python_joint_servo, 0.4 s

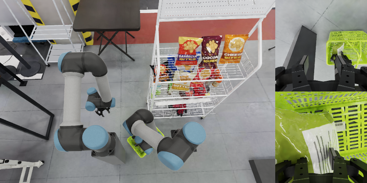R joints -138 40 73 -203 -95 11, 120 5 168, 4 -8 -100, 51 -86 9, 30. L joints -180 -20 122 -171 -105 -34, 327 320 554, -34 -25 -91, 59 -81 0, 47. Camera -175 42 1868, 48 -2 -88, -4 -100 0
right.servo_j([-2.415, 0.706, 1.281, -3.538, -1.662, 0.191])
right.gripper.move(0.030)
left.servo_j([-3.149, -0.347, 2.132, -2.992, -1.827, -0.590])
left.gripper.move(0.047)

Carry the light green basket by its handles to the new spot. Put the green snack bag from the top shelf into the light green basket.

right.servo_j([-2.417, 0.704, 1.285, -3.540, -1.662, 0.191])
right.gripper.move(0.054)
left.gripper.move(0.046)
